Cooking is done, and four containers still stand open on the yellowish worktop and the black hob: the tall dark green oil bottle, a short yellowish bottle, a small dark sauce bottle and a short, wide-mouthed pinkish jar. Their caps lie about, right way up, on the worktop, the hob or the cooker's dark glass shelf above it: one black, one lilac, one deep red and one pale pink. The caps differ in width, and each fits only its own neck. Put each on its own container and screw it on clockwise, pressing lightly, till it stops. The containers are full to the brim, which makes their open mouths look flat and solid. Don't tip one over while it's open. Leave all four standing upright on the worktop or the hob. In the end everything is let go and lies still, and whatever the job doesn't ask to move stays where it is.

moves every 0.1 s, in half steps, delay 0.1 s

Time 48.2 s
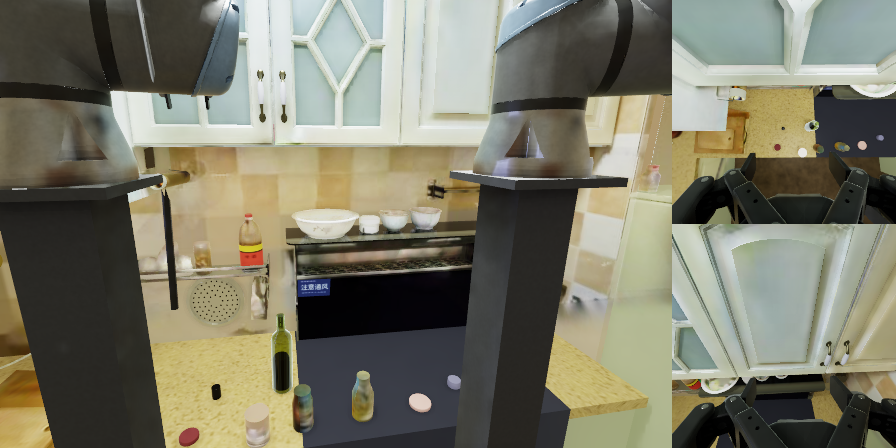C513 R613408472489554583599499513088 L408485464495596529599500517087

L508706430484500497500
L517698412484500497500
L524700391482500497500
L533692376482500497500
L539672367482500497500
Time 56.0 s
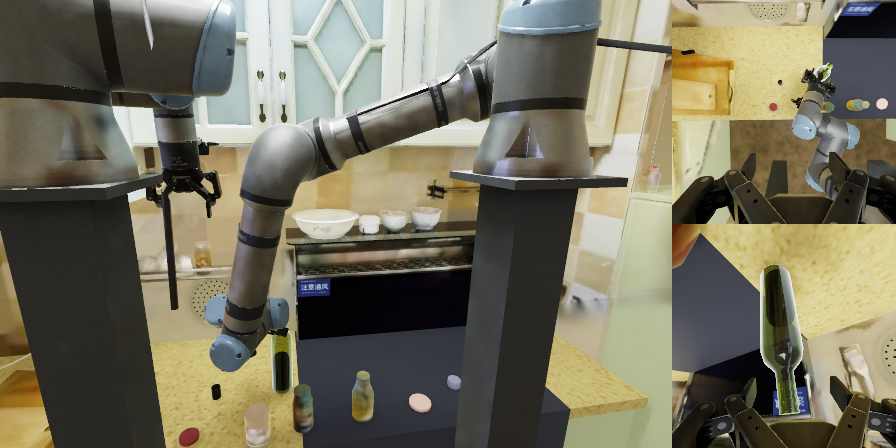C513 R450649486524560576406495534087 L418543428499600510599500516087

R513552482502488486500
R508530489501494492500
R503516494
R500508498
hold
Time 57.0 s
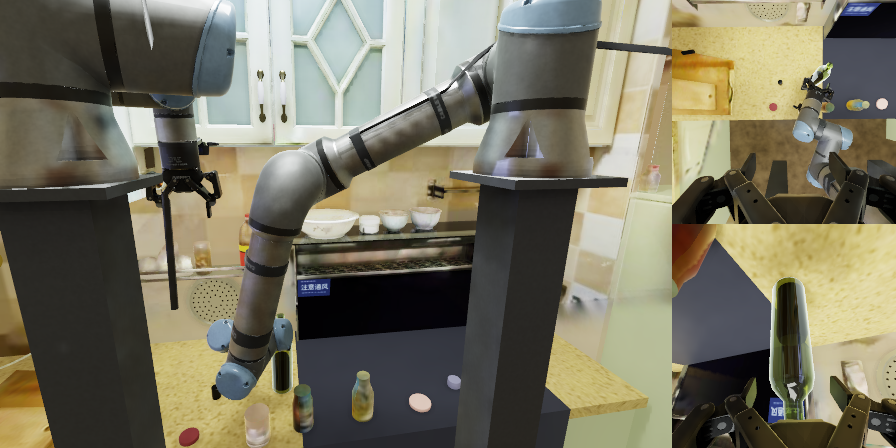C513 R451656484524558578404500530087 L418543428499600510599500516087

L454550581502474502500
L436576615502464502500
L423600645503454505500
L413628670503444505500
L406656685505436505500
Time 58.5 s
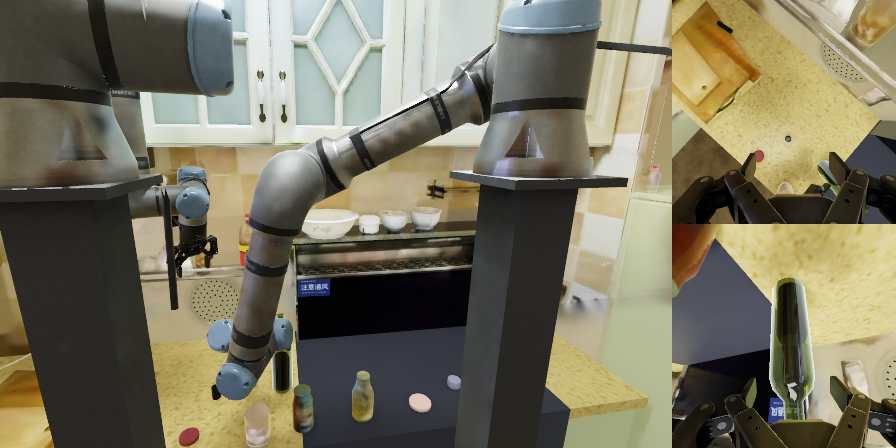C513 R451656484524558578404500530087 L389604488484598513556498583087

L480724572516434503500
L487704553514440500500
L494678536512448500500
L496644522510458500500
L500606510508470501500
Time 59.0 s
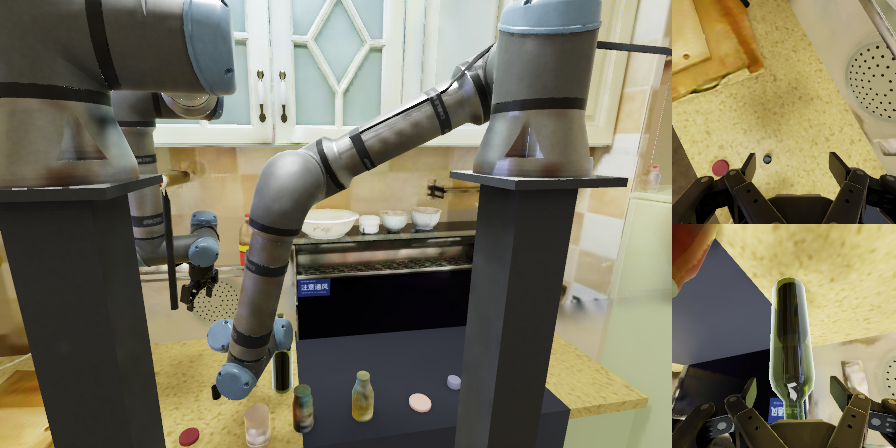C513 R451656484524558578404500530087 L386635498479597515527491596087

L501570504504482501500
L502542498502490500500
L503522496
L503512496
L501508496
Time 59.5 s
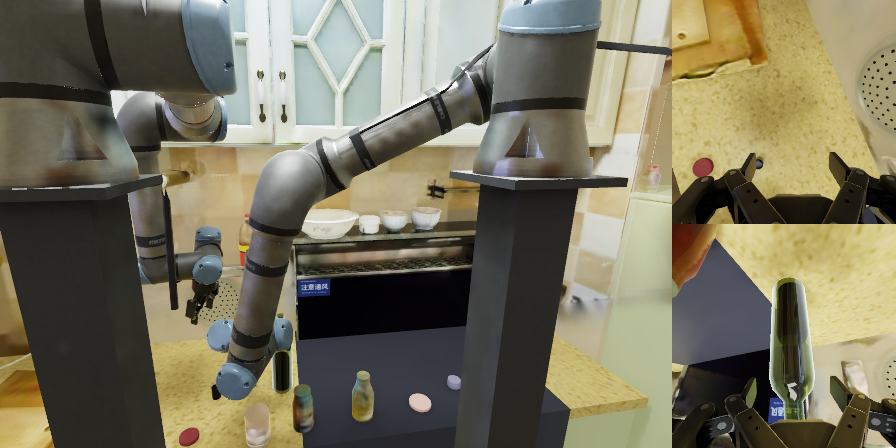C513 R451656484524558578404500530087 L386643499478596515520489597087

L501506496
L501506496
L501504496
L501504496
L501504496
L501504496
L501504496
L501502496
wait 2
L515548482495492491500
L551650438487476471500
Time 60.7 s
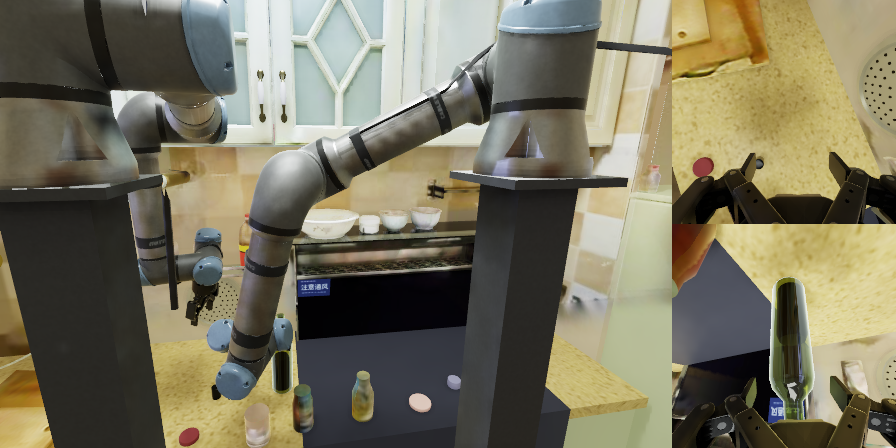C513 R451656484524558578404500530087 L386644498478596515519489598087

L592744388475460453500
L584720397479464458500
L587708391478464460500
L562638423484476473500
L539586450489484482500
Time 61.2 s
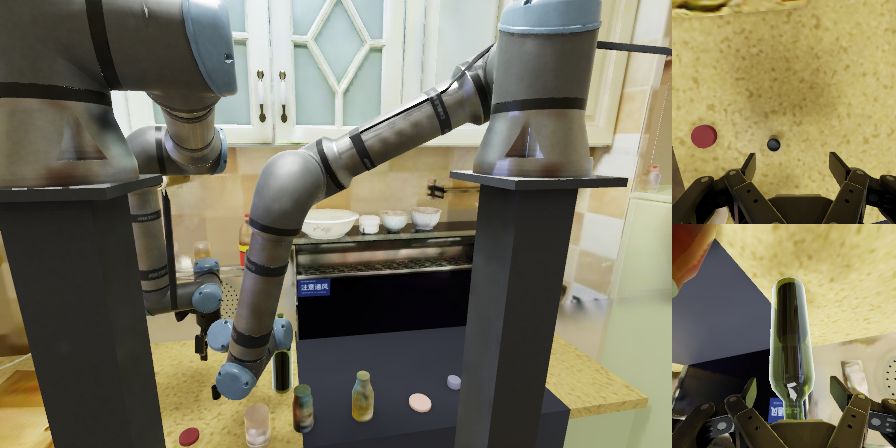C513 R451656484524558578404500530087 L396671486494600504503497600087

L523546471493490491500
L510522488497496495500
L505510495
L502504498
hold
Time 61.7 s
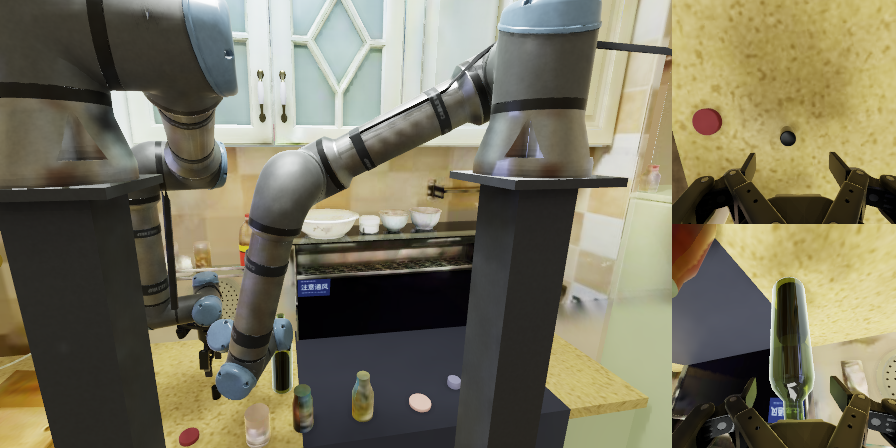C513 R451656484524558578404500530087 L400679481500600500498500600087

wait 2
L500510502
L497538504
L495574505
L495606503
L496624497
L499624492
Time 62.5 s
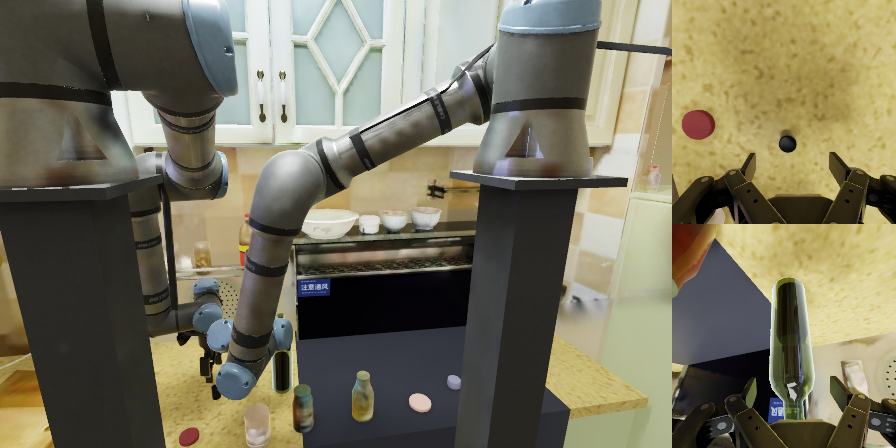C513 R451656484524558578404500530087 L400687481500600500498500600087

L502600490
L501568492
L501540494
L500520498
L500510498
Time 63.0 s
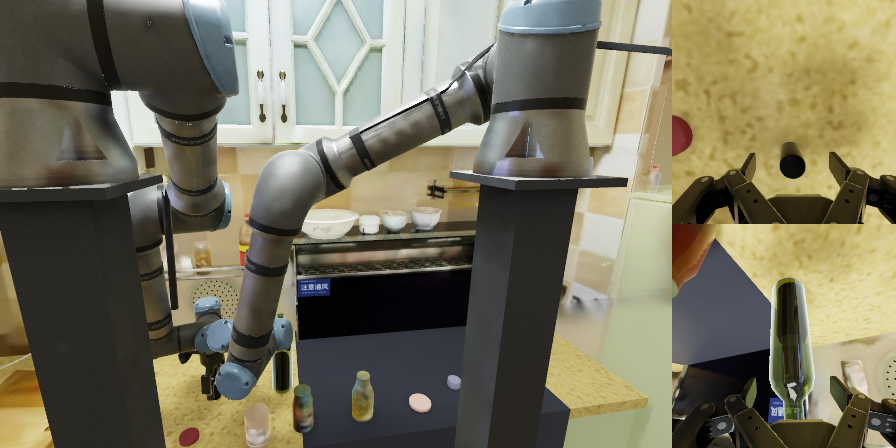C513 R451656484524558578404500530087 L400701480500600500498500600087

L500504500
hold
hold
hold
L500500500500500500460
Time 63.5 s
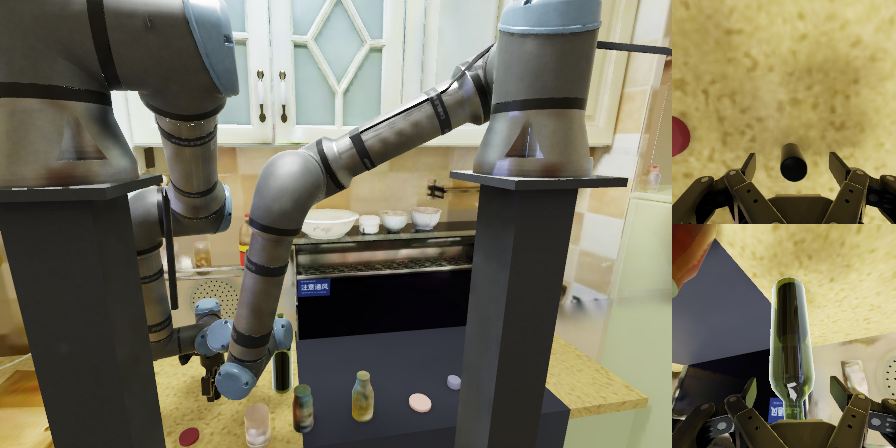C513 R451656484524558578404500530087 L400701480500600500498500600087

L500500500500500500460
L500500500500500500460
hold
L500500500500500500460
L500500500500500500460
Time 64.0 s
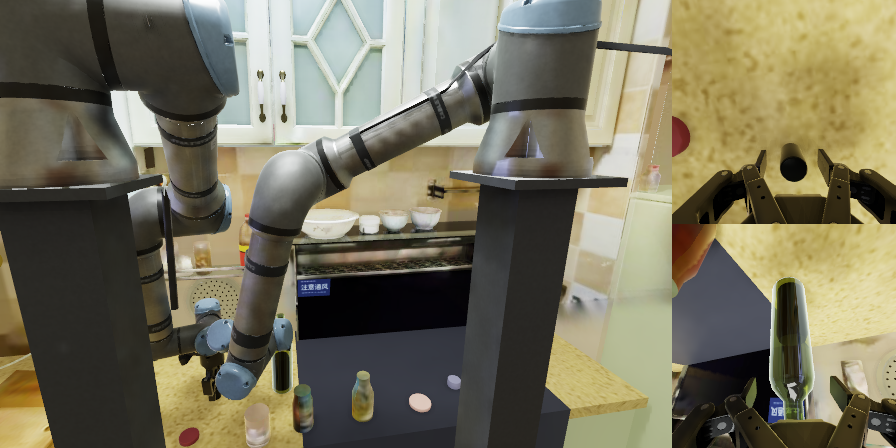C513 R451656484524558578404500530087 L400701480500600500498500600058

L500500500500500500474
L500500500500500500478
L500500500500500500482
L500500500500500500493
L500500500500500500495
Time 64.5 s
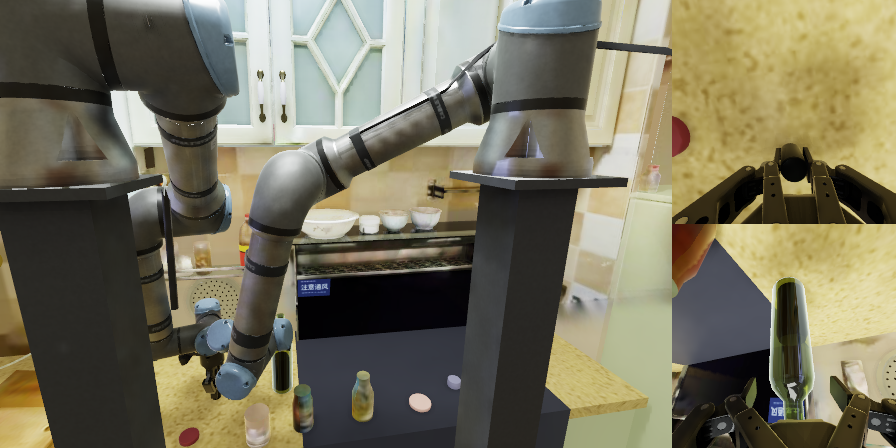C513 R451656484524558578404500530087 L400701480500600500498500600030

L500500500500500500495
L500500500500500500495
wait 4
L500492500500500500470
L500484500
L500440500
L497396506
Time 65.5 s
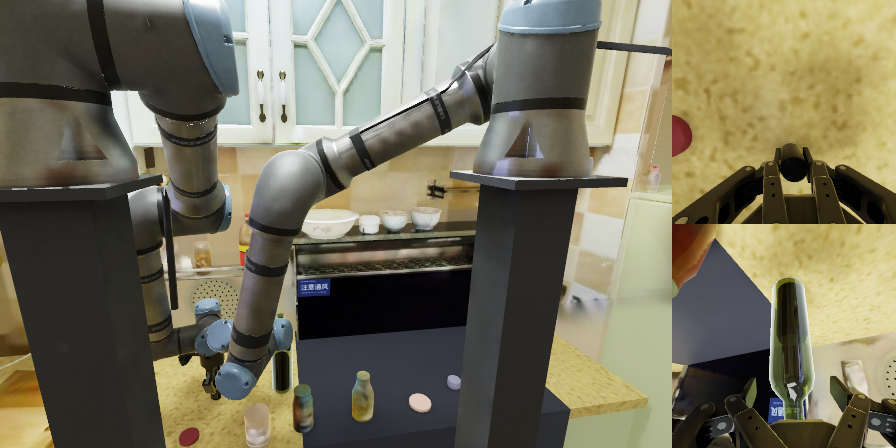C513 R451656484524558578404500530087 L400701479500600499498501600030

L497358508
L497334506
L497322504
L497360504
L497356504
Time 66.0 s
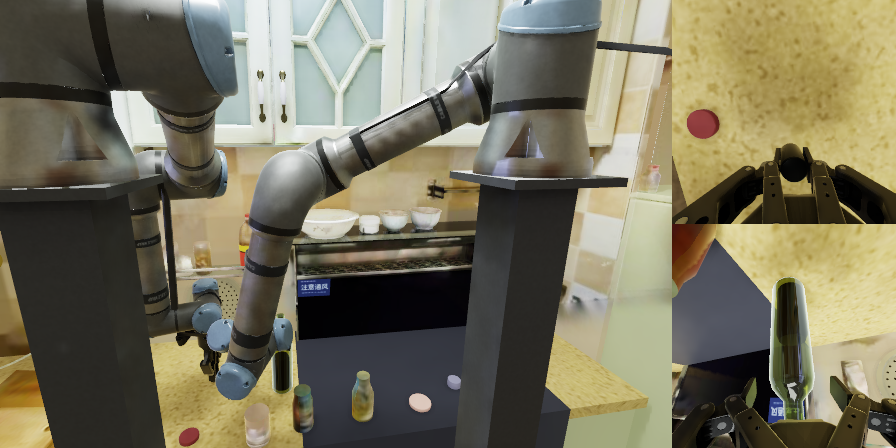C513 R451656484524558578404500530087 L400682479500600499498501600030

L499352504
L499338504
L499326504
L499318504
L499360504
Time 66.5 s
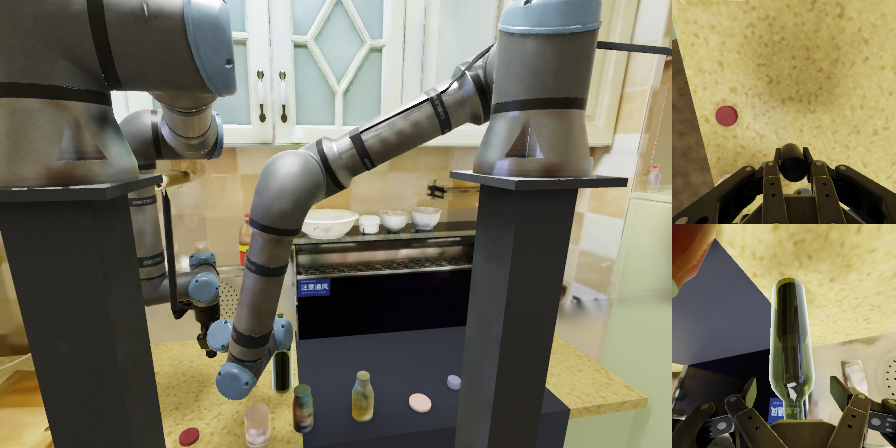C513 R451656484524558578404500530087 L400657479500600499498501600030

L499402504
L500442502
L499468504
L499482504
L499490504
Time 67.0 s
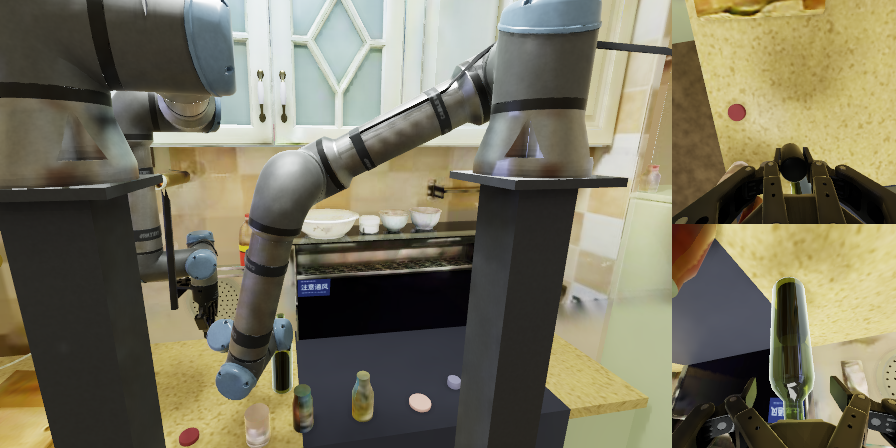C513 R451656484524558578404500530087 L400646479500600499498501600030

L499494504
L499494504
L499494504
L499494504
L497496506
L497496506
L497496506
L499496504
L499496504
L499498504
hold
L524490514
L588464545
L679430579
L777396599
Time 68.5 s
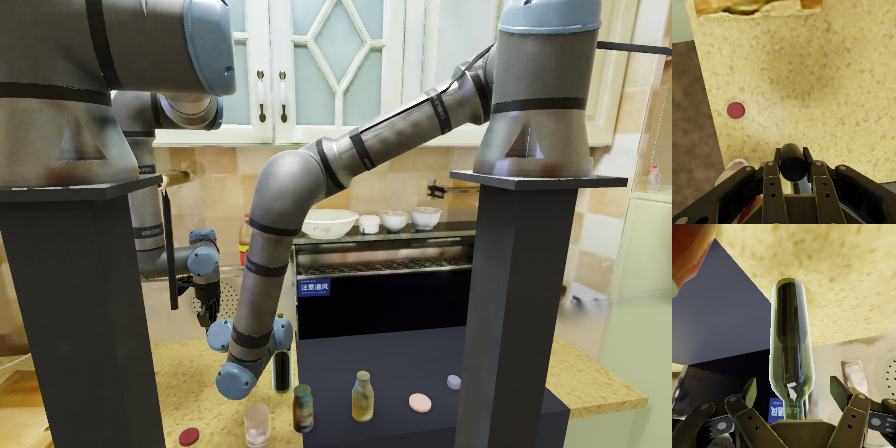C513 R451656484524558578404500530087 L403643481500600500498500600030

L746410582
L687432556
L718422543
L742414531
L705426522
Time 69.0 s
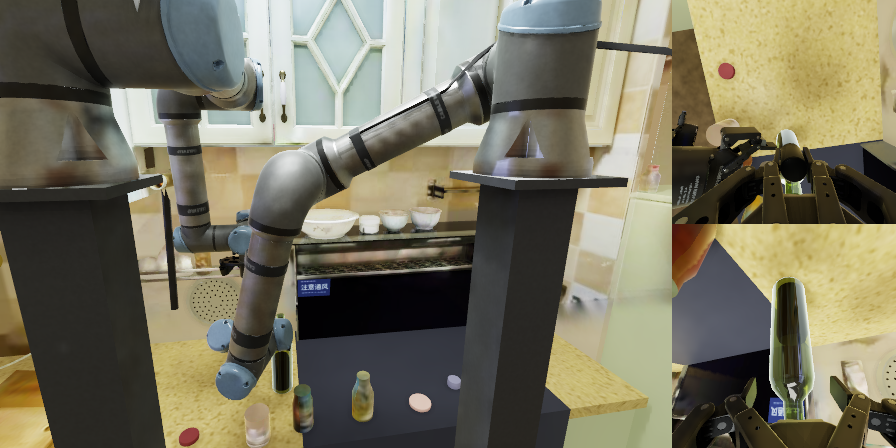C513 R451656484524558578404500530087 L437631492500600500498500600030

L682434514
L621456506
L575472502
L542484501
L520492501
